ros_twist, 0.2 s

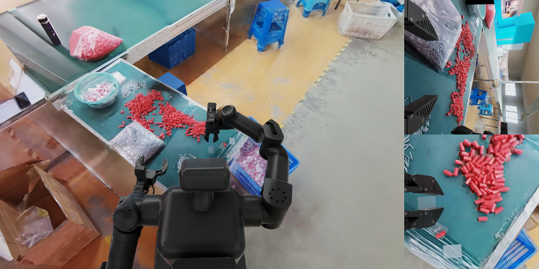R 517 -66 48, 6 1 -100, -7 -100 -1, 27. L 375 243 113, 95 -11 -28, -12 -99 -2, 108. Camera -198 11 1196, 55 -2 -84, -1 -100 1

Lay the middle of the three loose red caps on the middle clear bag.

right_twist: {linear: {x: 0.021, y: 0.078, z: -0.005}, angular: {x: -0.02, y: 0.04, z: -0.41}}
right_gripper: {position: 0.028}
left_twist: {linear: {x: 0.000, y: 0.000, z: 0.000}, angular: {x: 0.00, y: 0.00, z: 0.00}}
left_gripper: {position: 0.108}
